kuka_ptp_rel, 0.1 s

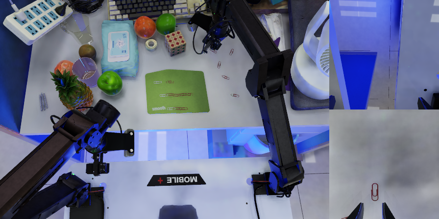R joints 17 148 142 -83 0 -36, 478 -162 36, 0 -1 -100, 79 -61 0, 20. L joints -36 63 43 -70 -1 56, 125 217 76, 0 1 -100, -100 3 0, 87. Camera -31 36 871, 32 -1 -95, -6 -100 -1

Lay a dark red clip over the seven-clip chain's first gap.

R: PTP_REL {A1 -0.01, A2 -0.08, A3 -0.21, A4 0.08, A5 0.01, A6 0.00}
R: GRIP(20.2)
L: GRIP(87.4)
